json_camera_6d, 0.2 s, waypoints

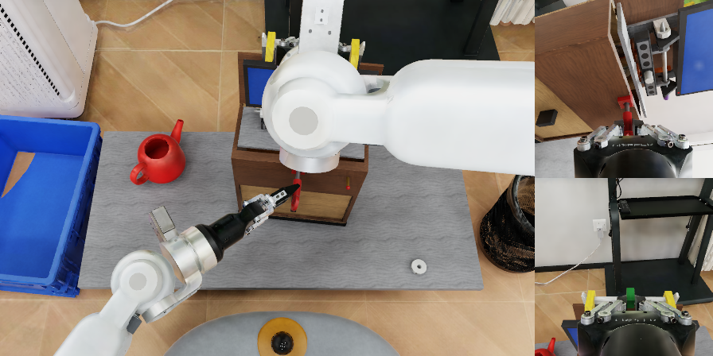R 67 -198 699, 10 -45 89, 99 10 -6, 12. L 45 19 853, 78 -48 41, 25 -37 -89, 14. Camera 1233, 0 -43 -90
{"right": {"position": [0.067, -0.198, 0.699], "rotation": [0.063, -0.888, -0.456, 0.993, 0.099, -0.057], "gripper": 0.012}, "left": {"position": [0.045, 0.019, 0.853], "rotation": [-0.580, -0.797, 0.170, 0.248, -0.371, -0.895], "gripper": 0.014}}

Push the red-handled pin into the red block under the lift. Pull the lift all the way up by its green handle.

{"right": {"position": [0.067, -0.200, 0.695], "rotation": [0.067, -0.884, -0.462, 0.993, 0.104, -0.055], "gripper": 0.000}, "left": {"position": [0.047, 0.014, 0.856], "rotation": [-0.580, -0.797, 0.171, 0.248, -0.372, -0.894], "gripper": 0.000}}
